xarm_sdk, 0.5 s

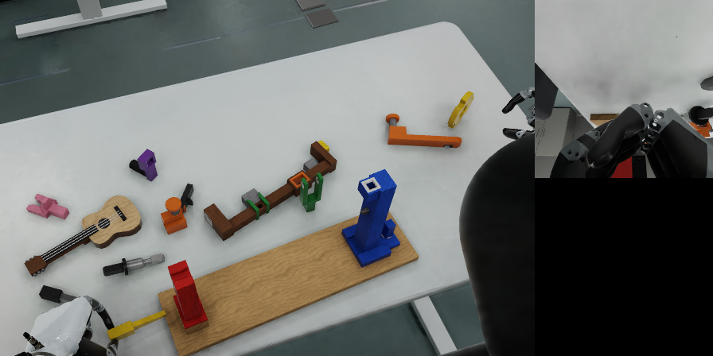R 442 -320 206, 43 90 -8, 89 -41 21, 28, tips -46 123 179, -51 174 197, -52 124 145, -72 130 134, -91 136 124. L 336 313 36, 10 -70 -71, 99 13 1, 15, tips 52 116 185, 55 168 196, 55 125 144, 76 130 135, 96 133 126. Camera -14 172 858, 56 -15 -82, -26 -97 0
right.set_servo_cartesian([442.0, -319.6, 206.3, 110.9, -77.3, 133.8])
right.set_gripper_position(263)
right.move_thumb(-46.1, 122.9, 178.6)
right.move_index(-51.3, 174.3, 196.6)
right.move_middle(-52.4, 124.5, 144.9)
right.move_ring(-71.6, 130.1, 133.8)
right.move_little(-90.9, 136.1, 123.7)
left.set_servo_cartesian([336.1, 312.8, 35.8, 179.4, 45.2, 96.9])
left.set_gripper_position(133)
left.move_thumb(51.6, 116.1, 185.1)
left.move_index(55.0, 168.5, 195.5)
left.move_middle(55.0, 125.0, 144.0)
left.move_ring(75.9, 129.7, 135.3)
left.move_little(96.2, 133.3, 126.4)

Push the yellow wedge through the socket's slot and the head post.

right.set_servo_cartesian([442.0, -319.8, 206.3, 111.0, -77.3, 133.8])
right.set_gripper_position(299)
right.move_thumb(-46.1, 123.2, 178.5)
right.move_index(-51.4, 173.6, 196.5)
left.set_servo_cartesian([329.9, 302.8, 32.7, 179.6, 44.9, 95.4])
left.set_gripper_position(0)
left.move_index(54.9, 168.3, 195.5)
